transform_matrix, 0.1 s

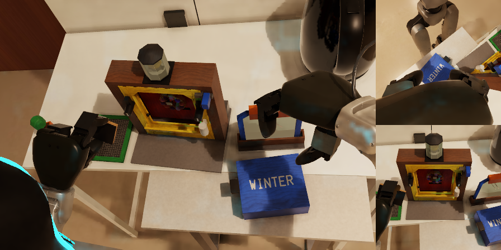R 261 -182 210, -37 39 -84, 56 82 13, 47, tips -31 53 128, -29 108 123, -56 44 54. L 272 136 157, 82 -11 -57, 52 -30 80, 40, tips 8 61 132, 5 108 135, 43 41 59. Camera 22 -196 708, 44 27 -86, 21 -96 -20
right matrix: -0.739 0.564 -0.369 0.261 0.426 0.815 0.392 -0.182 0.522 0.133 -0.842 0.210; gripper: 0.047; thumb: -0.031 0.053 0.128; index: -0.029 0.108 0.123; middle: -0.056 0.044 0.054
left matrix: 0.257 0.519 0.815 0.272 0.948 -0.300 -0.107 0.136 0.189 0.800 -0.569 0.157; gripper: 0.040; thumb: 0.008 0.061 0.132; index: 0.005 0.108 0.135; middle: 0.043 0.041 0.059

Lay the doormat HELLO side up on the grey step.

right matrix: -0.761 0.497 -0.417 0.263 0.313 0.845 0.434 -0.152 0.568 0.200 -0.799 0.223; gripper: 0.067; thumb: -0.032 0.050 0.128; index: -0.030 0.111 0.124
left matrix: 0.290 0.405 0.867 0.267 0.922 -0.360 -0.140 0.122 0.255 0.841 -0.478 0.170; gripper: 0.000; index: 0.005 0.109 0.135
